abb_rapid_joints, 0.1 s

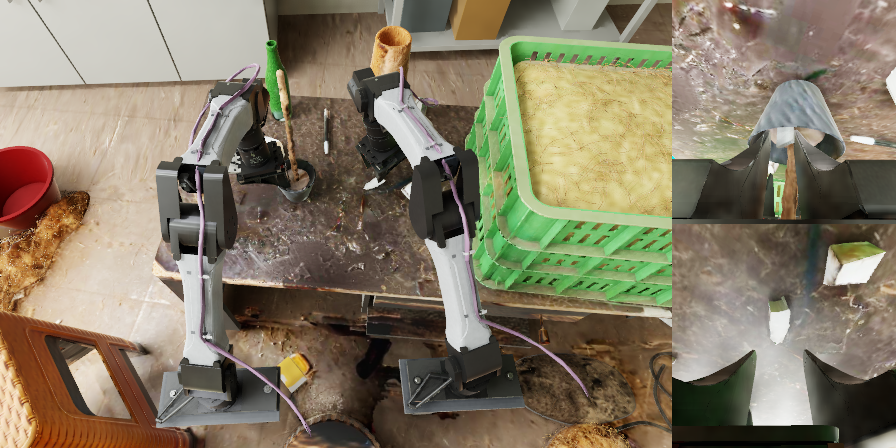R joints 17 140 130 -78 16 78, 458 -104 63, 12 -25 -96, -88 -48 1, 44. L joints -9 131 117 -79 6 -107, 430 111 77, -6 -10 -99, 99 14 -8, 21. Camera -106 19 850, 48 -2 -88, -5 -100 0
T_ROB_R: MoveAbsJ [17.2,139.6,130.4,-78.3,15.7,77.6], vmax, fine, tool0;
T_ROB_R: g_MoveTo 44.0;
T_ROB_L: MoveAbsJ [-8.6,131.0,116.6,-78.6,6.3,-106.8], vmax, fine, tool0;
T_ROB_L: g_MoveTo 21.1;

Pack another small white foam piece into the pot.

T_ROB_R: g_MoveTo 44.1;
T_ROB_L: MoveAbsJ [-5.5,124.3,116.0,-82.5,3.5,-92.0], vmax, fine, tool0;
T_ROB_L: g_MoveTo 24.5;
